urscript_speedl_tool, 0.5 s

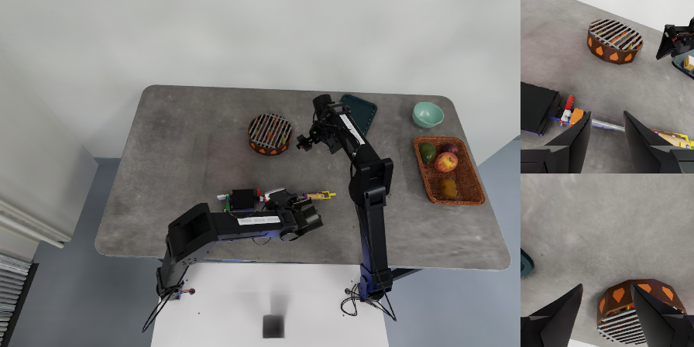R 199 898 643, -16 96 24, -81 2 -59, 53. L 81 862 404, -8 53 84, 95 -21 23, 32. Camera 979, 2 87 49, 100 -2 0

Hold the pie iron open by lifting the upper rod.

speedl(in_tool([0.026, -0.108, -0.006, 0.09, -0.08, 0.31]), a=5) # right
rq_move(105) # right
speedl(in_tool([-0.001, 0.019, 0.021, 0.11, -0.22, -0.25]), a=5) # left
rq_move(159) # left
